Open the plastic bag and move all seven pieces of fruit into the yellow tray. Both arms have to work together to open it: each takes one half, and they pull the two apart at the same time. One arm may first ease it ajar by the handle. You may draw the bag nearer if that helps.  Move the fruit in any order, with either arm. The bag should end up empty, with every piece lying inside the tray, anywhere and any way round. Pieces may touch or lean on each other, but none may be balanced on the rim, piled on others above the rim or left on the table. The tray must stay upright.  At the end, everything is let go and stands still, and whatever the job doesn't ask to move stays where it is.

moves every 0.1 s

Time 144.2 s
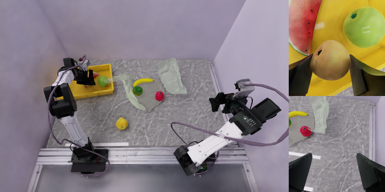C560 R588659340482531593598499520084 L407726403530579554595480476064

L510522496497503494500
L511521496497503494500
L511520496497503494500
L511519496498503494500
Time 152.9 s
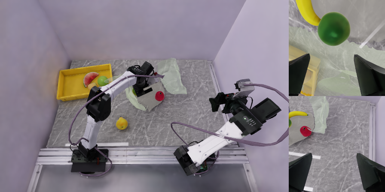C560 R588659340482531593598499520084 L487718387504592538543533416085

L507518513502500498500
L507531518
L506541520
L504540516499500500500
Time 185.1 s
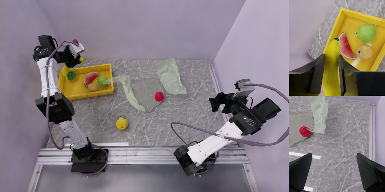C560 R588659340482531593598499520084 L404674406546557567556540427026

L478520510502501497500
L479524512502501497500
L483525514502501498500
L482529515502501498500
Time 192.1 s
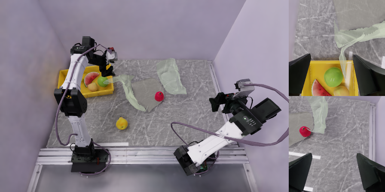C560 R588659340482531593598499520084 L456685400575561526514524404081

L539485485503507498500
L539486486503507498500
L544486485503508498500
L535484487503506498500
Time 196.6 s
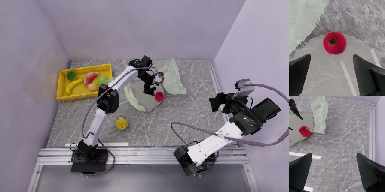C560 R588659340482531593598499520084 L520719386573565479466508406081

hold
hold
L505505503501500499500
L509510505503500498500
L514521504503500498500
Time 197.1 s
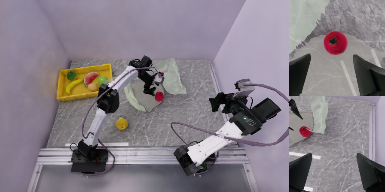C560 R588659340482531593598499520084 L520720386574565480467509406081

L518531503503500498500
L518537498
L518537496500501499500
L515532497
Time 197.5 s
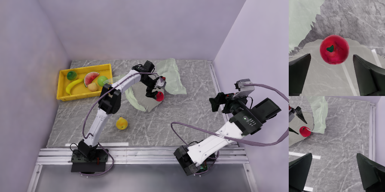C560 R588659340482531593598499520084 L525729385573565479466509406081

L512527500
L508523498500500499500
L507520497
L506515497500500500496
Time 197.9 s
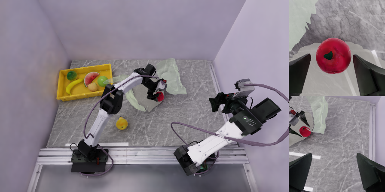C560 R588659340482531593598499520084 L526735384573565479466508406081

L504512498
L504508499
L502506500
L502504500
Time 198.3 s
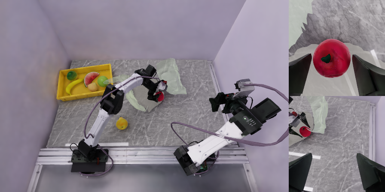C560 R588659340482531593598499520084 L527737384573565479466507406078

L502504500
L502504500500500499494
L501504498500500500494
L501503498499500500488
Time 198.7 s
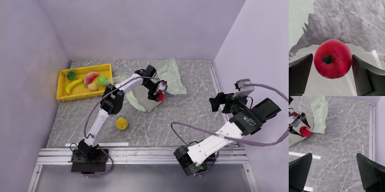C560 R588659340482531593598499520084 L527737384573565479466508406072

L500502498499501500488
L501500499500501500488
L500499500500500500488
L500499500500500500488
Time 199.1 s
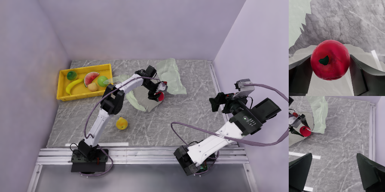C560 R588659340482531593598499520084 L527738384573565479466508406063

L500499500500500500488
L500499500500500500488
L500499500500500500494
L500499500500500500494
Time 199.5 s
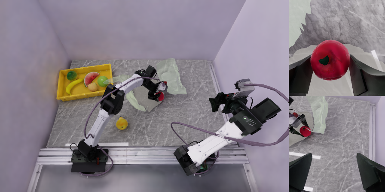C560 R588659340482531593598499520084 L527738384573565479466508406063

L497493498499501501494
L493487495498501502504
L489474496498501502500
L486463498
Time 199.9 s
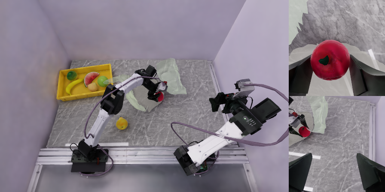C560 R588659340482531593598499520084 L526736382572566477466504406063

L488456504501500499500
L491452508504500497500
L492461508504500497500
L493469507504500497500
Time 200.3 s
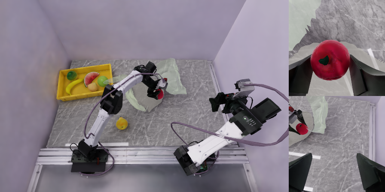C560 R588659340482531593598499520084 L525729383571566477466505406063

L494476505503500497500
L495479503503500497500
L496478504503500497500
L496478504503500497500
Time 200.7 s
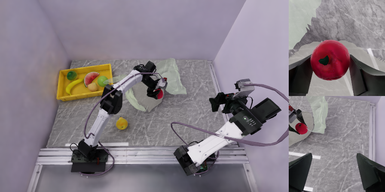C560 R588659340482531593598499520084 L525729383571566477466504406063

L496479504503500497500
L498479504503500497500
L501480503503501496500
L503486501502501497500
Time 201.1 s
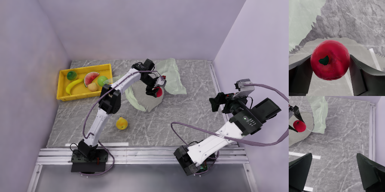C560 R588659340482531593598499520084 L523724385572566479466507406063

L503494499
L502502497
L501505497
L501505498
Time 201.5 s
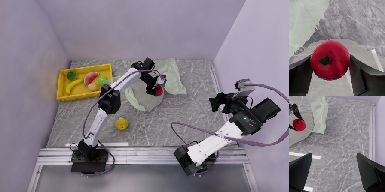C560 R588659340482531593598499520084 L524722385573565479466509406063

L501506498
L501506498
L500506498
L500506499
L500506499
L500506499
L497495502498496499500
L493485505496491497500
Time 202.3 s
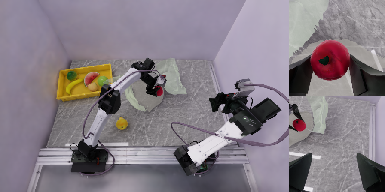C560 R588659340482531593598499520084 L524723384573564478466507406063

L483466509494485495500
L475442517495479492500
L469420524497475489500
L478431521500481490500
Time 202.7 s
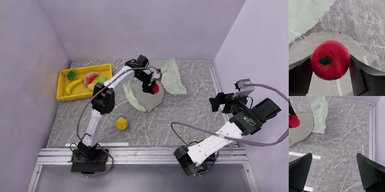C560 R588659340482531593598499520084 L516713386579560487483501401063

L478436519498481491500
L479451516495481492500
L472459517491478493500
L467460519491476493500
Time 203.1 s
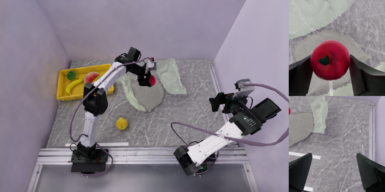C560 R588659340482531593598499520084 L509699390584555499500497400063

L464456523493474492500
L465459523493474492500
L467464522492474493500
L467471523492474493500
